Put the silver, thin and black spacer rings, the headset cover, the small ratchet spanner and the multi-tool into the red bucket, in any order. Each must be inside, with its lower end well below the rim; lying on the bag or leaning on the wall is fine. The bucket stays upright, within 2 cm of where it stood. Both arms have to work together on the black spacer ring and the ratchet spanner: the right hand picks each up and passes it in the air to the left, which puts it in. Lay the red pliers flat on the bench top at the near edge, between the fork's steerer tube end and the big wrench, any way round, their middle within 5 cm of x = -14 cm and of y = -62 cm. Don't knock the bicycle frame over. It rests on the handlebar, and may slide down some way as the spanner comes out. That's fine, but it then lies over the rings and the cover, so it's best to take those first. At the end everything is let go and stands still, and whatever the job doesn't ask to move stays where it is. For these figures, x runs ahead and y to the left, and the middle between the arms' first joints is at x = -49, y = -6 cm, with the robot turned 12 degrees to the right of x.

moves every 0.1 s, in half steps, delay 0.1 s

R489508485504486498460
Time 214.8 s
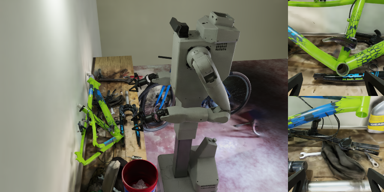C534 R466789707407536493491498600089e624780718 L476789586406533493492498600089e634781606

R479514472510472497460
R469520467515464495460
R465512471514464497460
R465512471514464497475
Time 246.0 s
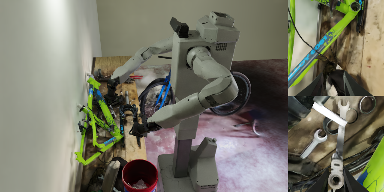C534 R428807668482598494449485416021e503740756 L476769544437568538577563514030e593667497

R490506523496462498490 L496510580502516526500
R487504527496462498490 L497512578502516524500
R485502527496462500490 L497512578502516524500
R488502525496462500490 L497510578502516526500
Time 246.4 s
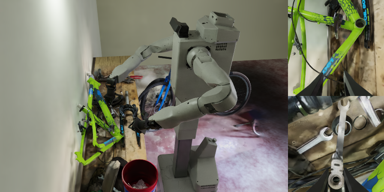C534 R428809670487598486474483405021e504737760 L475770558431556545565576505030e594678496

R490500519500478500490 L497510578500516526500
R493498511502494500490 L495510576500516526500
R496496504 L495508578502516526500
R498498502 L495508578504516526500
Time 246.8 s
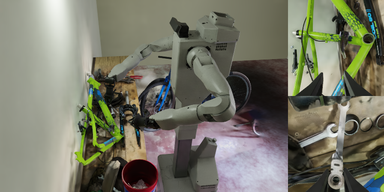C534 R426809673490598483487482403022e503735761 L473771572427543553549587496030e595694497

L495510578502516524500
L493508578502516524500
L491504575502514524500
L491502575504512522500
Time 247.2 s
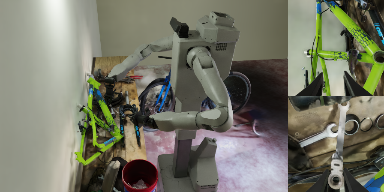C534 R426809673490598483487482403022e503735761 L472772587427531561532594490030e596712500

L493504576502512520500
L491502577502510518500
L491500547503506510500
L494498542503504506500
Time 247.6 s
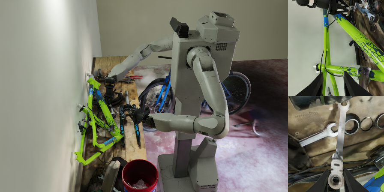C534 R426809673490598483487482403022e503735761 L471773601428521566518598488030e596728506

L494504540
L492502543500502504500
L497502534
L498502524502502502500
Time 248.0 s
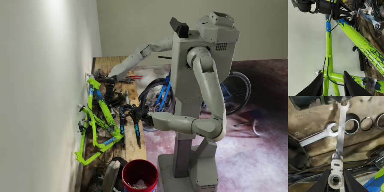C534 R426809673489598483487482403022e503735761 L469773608429519568515598488030e594736510

L498502522
L498500524
L500502524500502502500
L500502518
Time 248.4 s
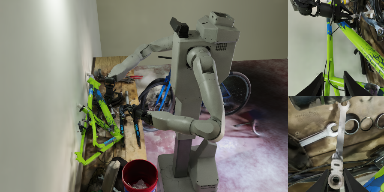C534 R426809673489598483487482403022e503735761 L469774611429518568514598488030e593739512

L498502516
L498502518
L498502518
L501502512
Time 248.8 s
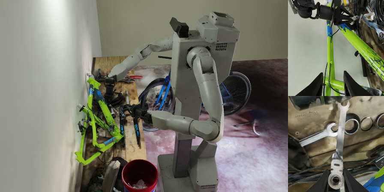C534 R426809673489598483487482403022e503735761 L468774614429518568513598488030e593742513

L500500504
hold
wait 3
R508510499
R518522500500500504490
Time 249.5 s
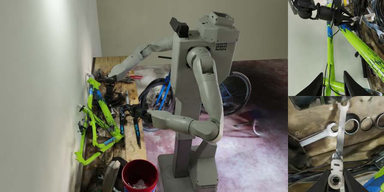C534 R426809673489598483487482403022e503735762 L468774615429518568513598488030e592742514

R522528496
R526532496
R518528500
R512522497
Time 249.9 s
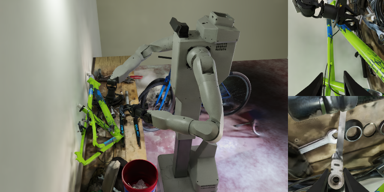C534 R429813673487598484487482402022e505737762 L468774615429518569513598488030e592742514

R508516499
R508514499
R510514505500518498490
R511516511500534498490
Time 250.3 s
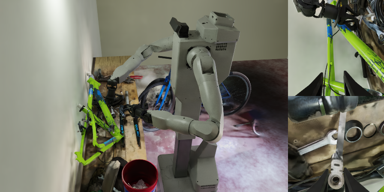C534 R428814673486598484485482403022e505737762 L468774615429518569513598488030e592742514

R515516513500540496490
R515516507498540498490
R516514502498540498490
R516514498498540496490
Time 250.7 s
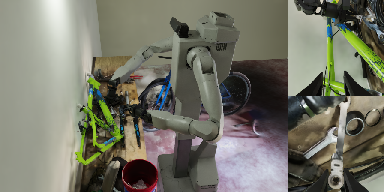C534 R428815675481598489459482410022e507740762 L468774615429518569513598488030e592743514

R517512492498540496490
R515512485498538498490
R518480484498522498490
R515448487496506496490e504500504
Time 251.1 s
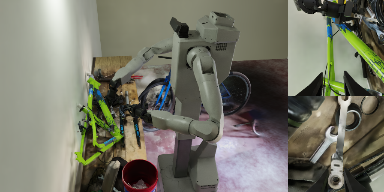C534 R429815676479598495437482425022e509743761 L468774615429518569513598488030e592743514

R507442471487510493490e500504496
R490450457476522494490
R505468446475524488490
R520474436475522484490
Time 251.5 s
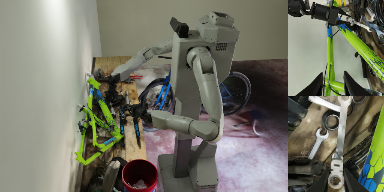C534 R429803670481597487428478434022e508743760 L468774615429518569513598488030e592743514

R532472435476520480490
R538466439476518478490
R544464442478518478490
R547468444480516476490
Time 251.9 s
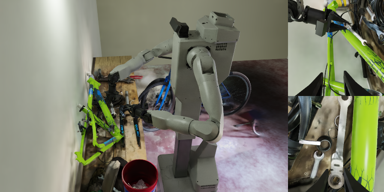C534 R433797659491596474417478449022e508746756 L468774615429518569513598488030e592743514

R554472443480514474490
R555472445480514476490
R555470447482514476490
R557472449482514476490
